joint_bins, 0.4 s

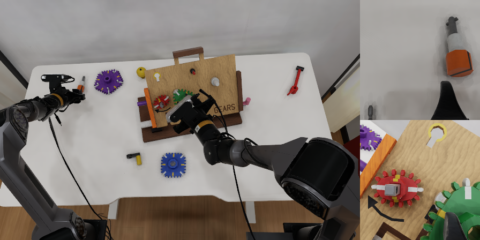R joints 50 113 -53 37 -40 -45, 381 23 204, 83 41 -39, 55 -75 37, 27. L joints 25 133 -74 65 -19 -45, 506 468 59, 69 0 -72, 0 -100 0, 45. Camera 14 -10 873, 41 6 -91, 2 -100 -6

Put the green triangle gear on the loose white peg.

130 138 123 126 121 127 0 128 128 128 128 128 128 114
